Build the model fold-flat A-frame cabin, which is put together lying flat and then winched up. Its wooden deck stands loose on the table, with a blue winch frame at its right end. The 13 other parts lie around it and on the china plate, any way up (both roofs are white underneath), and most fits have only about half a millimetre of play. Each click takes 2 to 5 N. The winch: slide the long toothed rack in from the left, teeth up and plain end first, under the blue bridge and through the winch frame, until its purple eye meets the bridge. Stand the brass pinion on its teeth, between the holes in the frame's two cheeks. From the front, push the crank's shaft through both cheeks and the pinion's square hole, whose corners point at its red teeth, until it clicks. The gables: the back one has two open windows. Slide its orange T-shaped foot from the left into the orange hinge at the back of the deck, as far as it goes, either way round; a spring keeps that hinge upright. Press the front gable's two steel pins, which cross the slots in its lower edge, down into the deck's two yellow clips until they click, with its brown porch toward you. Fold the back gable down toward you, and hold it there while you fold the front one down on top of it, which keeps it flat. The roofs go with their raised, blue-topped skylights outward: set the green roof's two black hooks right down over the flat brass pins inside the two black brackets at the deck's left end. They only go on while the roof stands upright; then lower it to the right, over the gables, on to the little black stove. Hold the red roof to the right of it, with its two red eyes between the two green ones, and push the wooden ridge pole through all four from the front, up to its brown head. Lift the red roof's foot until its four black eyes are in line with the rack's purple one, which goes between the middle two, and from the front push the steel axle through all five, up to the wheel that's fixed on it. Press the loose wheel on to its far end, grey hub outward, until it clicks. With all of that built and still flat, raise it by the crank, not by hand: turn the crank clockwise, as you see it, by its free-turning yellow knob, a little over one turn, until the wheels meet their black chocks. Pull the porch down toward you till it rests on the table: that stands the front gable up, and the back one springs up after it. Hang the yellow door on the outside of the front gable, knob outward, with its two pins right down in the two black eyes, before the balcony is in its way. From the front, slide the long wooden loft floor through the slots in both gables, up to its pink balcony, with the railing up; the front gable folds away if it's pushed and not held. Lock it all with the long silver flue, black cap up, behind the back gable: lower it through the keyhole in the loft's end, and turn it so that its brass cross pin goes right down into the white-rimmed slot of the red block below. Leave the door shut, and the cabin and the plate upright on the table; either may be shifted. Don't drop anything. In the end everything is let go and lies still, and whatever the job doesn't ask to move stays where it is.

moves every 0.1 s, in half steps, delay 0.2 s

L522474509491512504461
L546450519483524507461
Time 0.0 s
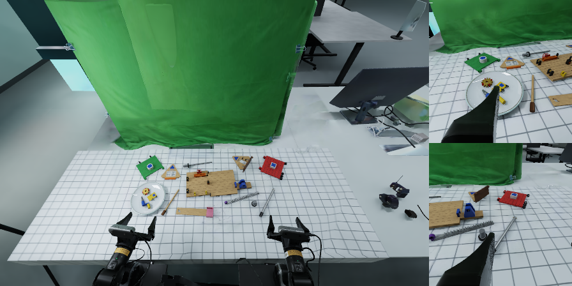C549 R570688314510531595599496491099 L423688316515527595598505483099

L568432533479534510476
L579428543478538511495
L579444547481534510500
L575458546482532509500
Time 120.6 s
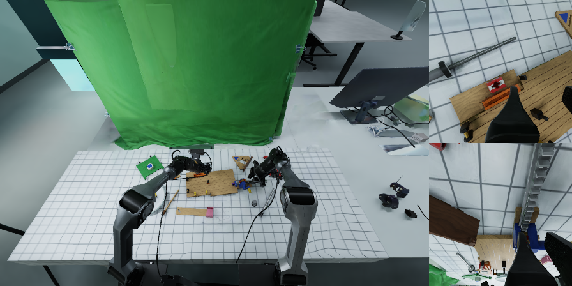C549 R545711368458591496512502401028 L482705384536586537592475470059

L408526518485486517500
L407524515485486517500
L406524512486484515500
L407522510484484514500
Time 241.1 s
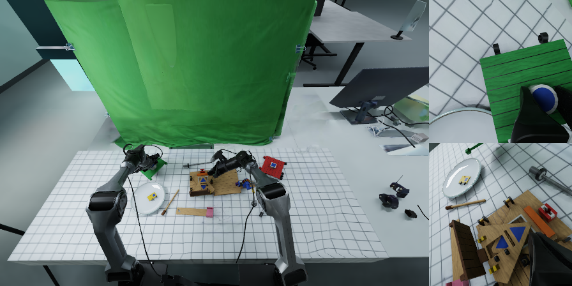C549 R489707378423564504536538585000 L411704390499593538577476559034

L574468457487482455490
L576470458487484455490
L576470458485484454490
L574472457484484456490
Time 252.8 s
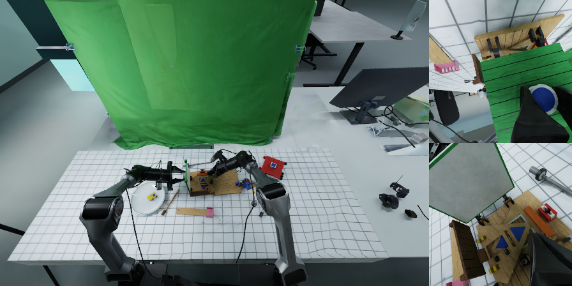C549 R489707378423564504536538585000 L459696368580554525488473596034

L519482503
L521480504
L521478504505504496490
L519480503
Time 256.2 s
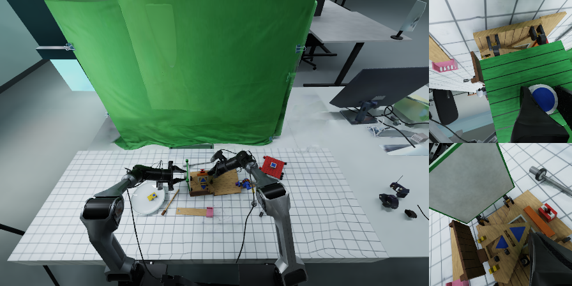C549 R489707378423564504536538585000 L460696368581553526487473596034

L504494502
L504494502
L504496502
L502496501
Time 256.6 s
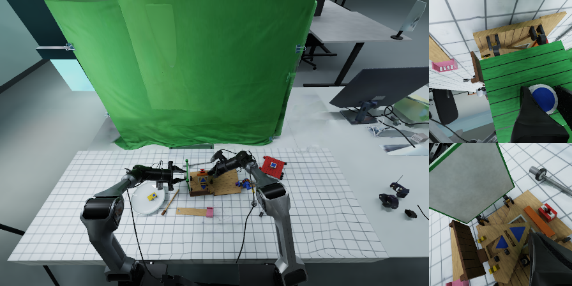C549 R489707378423564504536538585000 L460696368581553526487473596034

L502496501
hold
hold
L502498501
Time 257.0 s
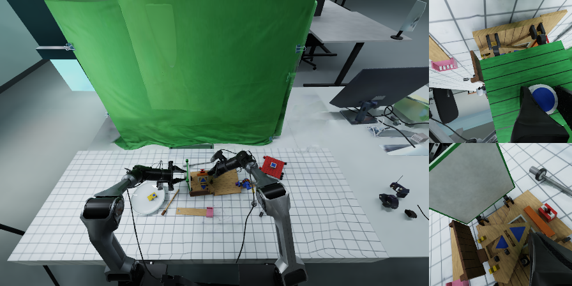C549 R489707378423564504536538585000 L461696368582552526487473595034

L503498499
L503500499
hold
L500502500502502501490
L502502501
L503502499
L502502501
L500504500
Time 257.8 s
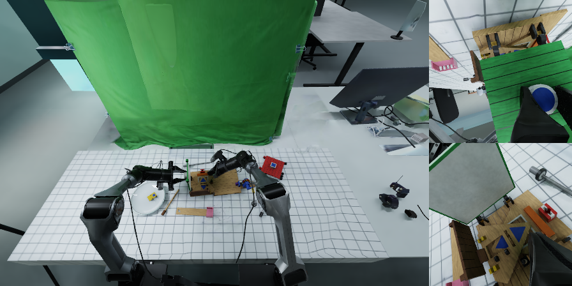C549 R489707378423564504536538585000 L461696368582552526487473595034

L500504500
L502506501
L500506500
L499506502
L499506502
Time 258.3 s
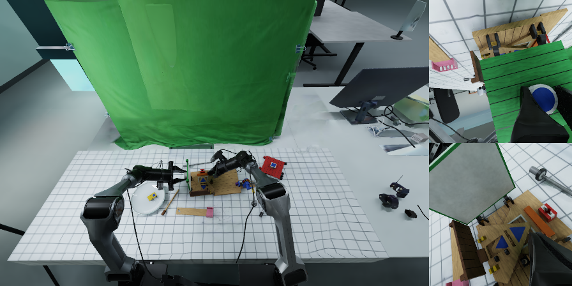C549 R489707378423564504536538585000 L461696368582551525488472595034

L500506500
L499504502
L499504502
L499504502
L500504500
L500504500
L499504502
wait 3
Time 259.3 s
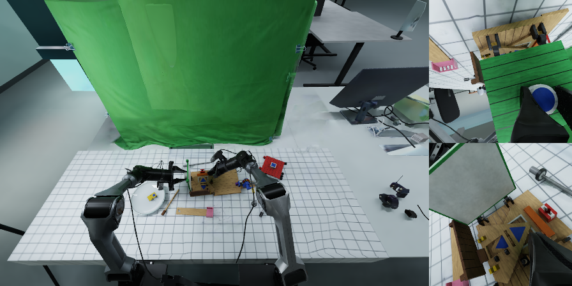C549 R489707378423564504536538585000 L461696368582551525488472595034

hold
L500504500
L498506499
L498508499
L498510499
L497512501
L497512501
L497508501
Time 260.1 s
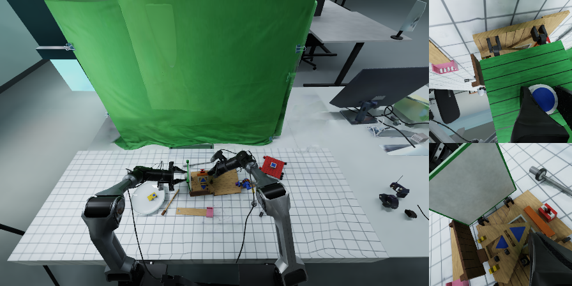C549 R489707378423564504536538585000 L461697368582551525488472595034

L497506501
L497502501
hold
hold
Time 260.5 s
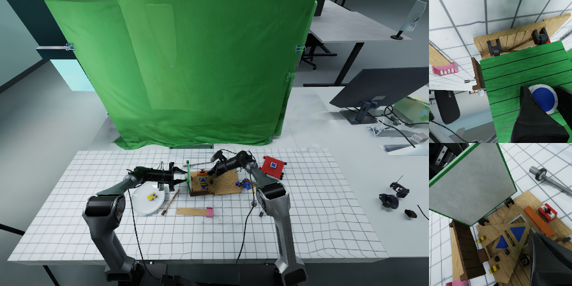C549 R489707378423564504536538585000 L461698368582552525488472595034

hold
R526506511493510492540 L513502500498504504508
R554514521483518485540 L529500501498508508500
R556514522483518485540 L530500502498508508500
R566514525482522482528 L532500503496506516500
R571520523479524480514 L533504501494504524500
R556520518481520484500 L527504500495502522500
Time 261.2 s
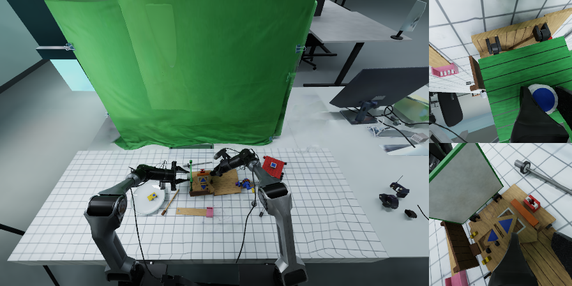C549 R496708382428569506545540580050 L464698369581554523492471596034

R562520519481524484500 L530508498494506517500
R569524520481526481500 L535512498491510513500
R557522516481522484500 L530512498490510511500
R565522518482526482500 L532518499487510507500
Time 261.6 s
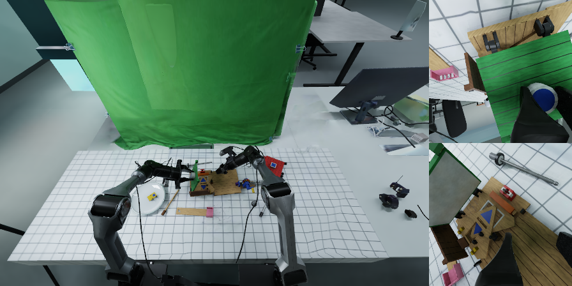C549 R506709386436576509558542570059 L469698370575563520498472596034

R572522517481528481500 L536522500484510505500
R559520512483524485500 L532522499485508503500
R567520514484526483500 L530524498487506511500
R573520515485530481500 L529526497488506519500
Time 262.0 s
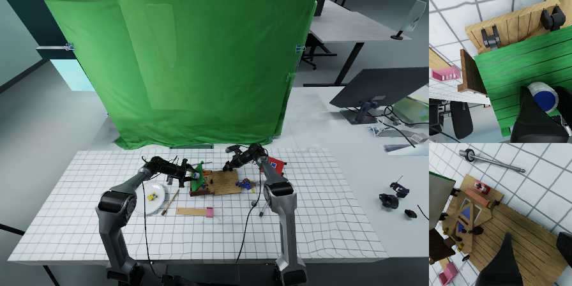C549 R517711389445583511572541557059 L474700370574566512505476597034

R561516513488524485500 L522524496488504519500
R567516514488528485500 L517524498489500526500
R574516513487532482500 L514524498490498533500
R560516511488526485500 L511520497492498528500
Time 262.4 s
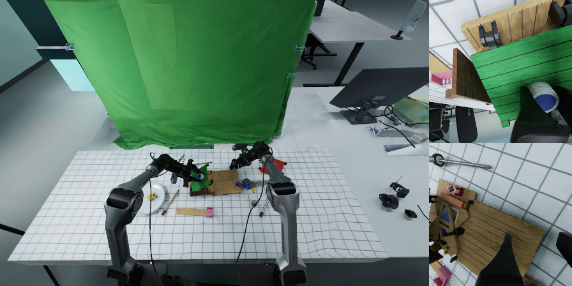C549 R527712392454588513582537543059 L479704371568573507511480597034

R569514511488530485500 L508520497492496532500
R575512512488532485500 L508522497491496536500
R561512509491528486500 L506518497492496529500
R570512509492530485500 L504520497492496532500
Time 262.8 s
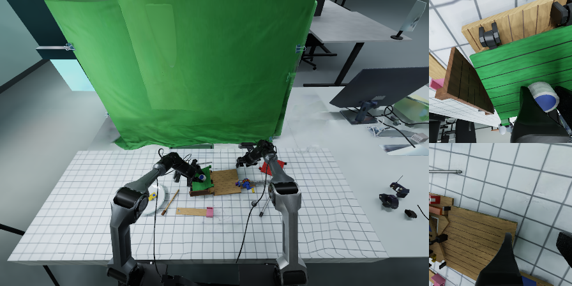C549 R538712394463592515591532527059 L481707371555583505514485598034

R577510508490534484500 L504520497492494537500
R562508507491528486500 L504516497493494530500
R571506507492530485500 L499510497497494519500
R578508506493534483500 L495504497497494510500
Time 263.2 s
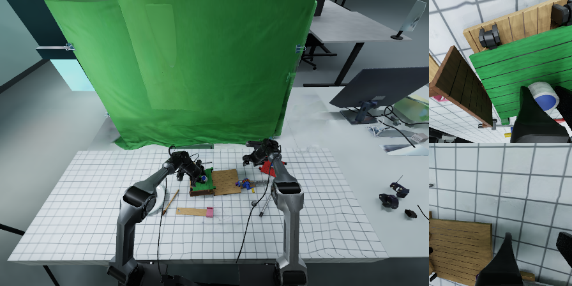C549 R549712396473595516596525510059 L483710371540592503517490598034

R563508505494528486500 L495500497497496505500
R570506504494532486500 L496500498496496503500
R577504504495536484500 L495500497496496503500
R563504501496530487500 L495500497
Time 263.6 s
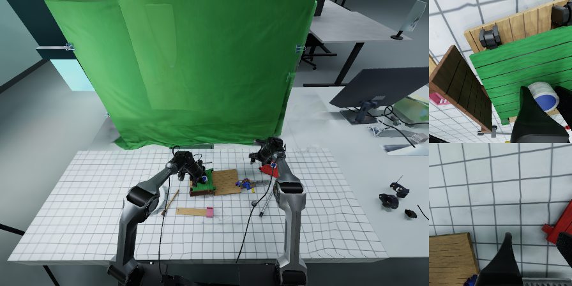C549 R559711397484597518598517494059 L483711371535594503517491598034

R565504500497530487500 L496500498
R561502500497528487500
R560500502497528487500
R545502501498520490500
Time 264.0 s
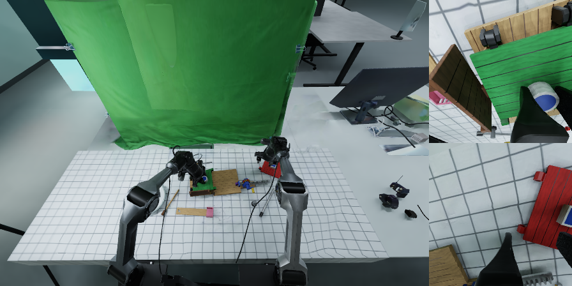C549 R569711397494598517597510477059 L483711371535594503516491598034

R537504499497518492500
R533506497497516492500
R533506497498516495500
R532506499498514495500
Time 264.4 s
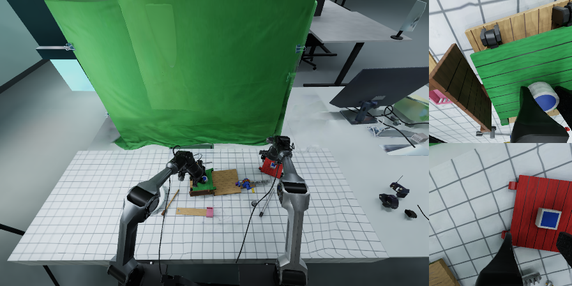C549 R576709398501598518594506467059 L483711371534594503515492598034

R530504499498512495500
R525504499498512495500
R523506499498510495500
R523508499498510495500
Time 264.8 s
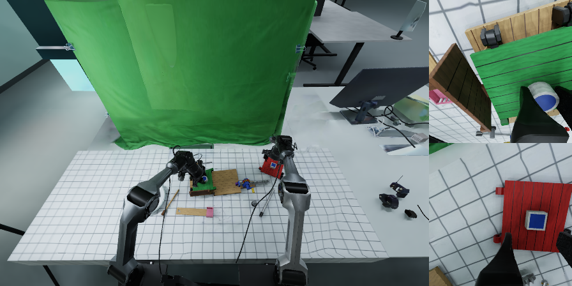C549 R580708397504598518592504460059 L483711371534594503515492598034

R521508499498508495500
R514508498497506496500
R510510498
R507510499
